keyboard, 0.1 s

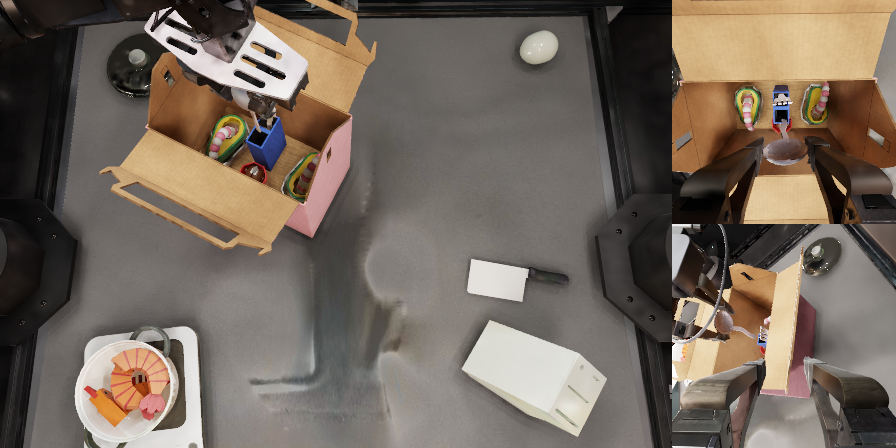R 44 424 371, -77 62 -16, 27 54 79, 30. L -103 484 259, 4 100 6, 88 0 -47, 35. Camera 698, -1 97 24, 100 1 0

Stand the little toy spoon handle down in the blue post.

R> f1 w2 k1 e2 L> x35
